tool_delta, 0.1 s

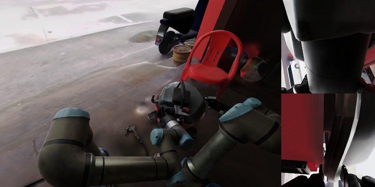R 487 714 630, -84 -2 54, 1 -100 -2, 29. L 139 687 498, -25 40 88, -4 91 -42, 73. Camera 989, 1 72 70, 100 -1 0

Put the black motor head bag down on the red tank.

R501497500500500499515 L501503501499500499514
